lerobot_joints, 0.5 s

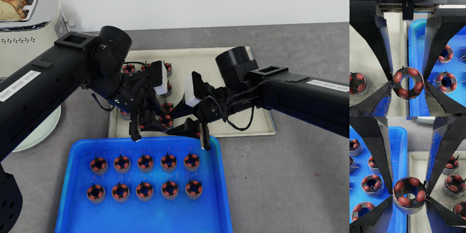R joints 19 130 96 -26 -51 -55, 437 -3 71, 2 84 -54, 100 -3 0, 35. L joints -24 136 122 -61 35 65, 439 17 85, -4 -60 -80, -100 3 3, 35. Camera 74 14 604, 58 -4 -81, -7 -100 0
{"right_j1.pos": 18.6, "right_j2.pos": 129.5, "right_j3.pos": 96.0, "right_j4.pos": -26.1, "right_j5.pos": -51.5, "right_j6.pos": -54.7, "right_grip.pos": 40, "left_j1.pos": -23.6, "left_j2.pos": 136.0, "left_j3.pos": 122.3, "left_j4.pos": -61.2, "left_j5.pos": 34.7, "left_j6.pos": 64.6, "left_grip.pos": 40}

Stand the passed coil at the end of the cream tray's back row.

{"right_j1.pos": 18.6, "right_j2.pos": 129.7, "right_j3.pos": 95.7, "right_j4.pos": -26.0, "right_j5.pos": -50.9, "right_j6.pos": -54.3, "right_grip.pos": 23, "left_j1.pos": -23.6, "left_j2.pos": 136.1, "left_j3.pos": 122.6, "left_j4.pos": -61.3, "left_j5.pos": 34.7, "left_j6.pos": 64.6, "left_grip.pos": 55}
